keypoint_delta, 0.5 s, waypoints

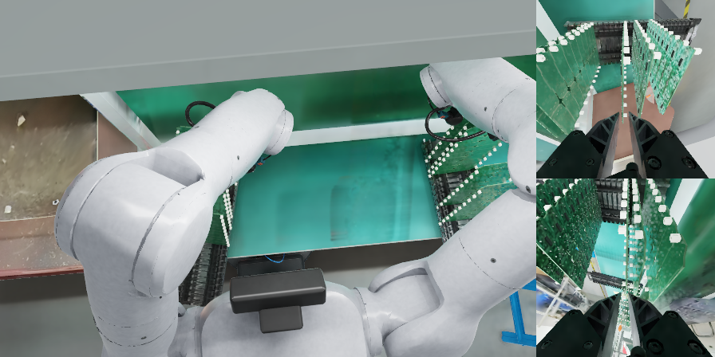R 496 815 301, 70 71 -5, -14 20 97, 8. L -152 810 187, -52 85 -11, -13 -20 -97, 11. Camera 1117, 0 98 21, 100 0 0

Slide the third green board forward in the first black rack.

R500524496500500504501498495 L502526495502501504501499496
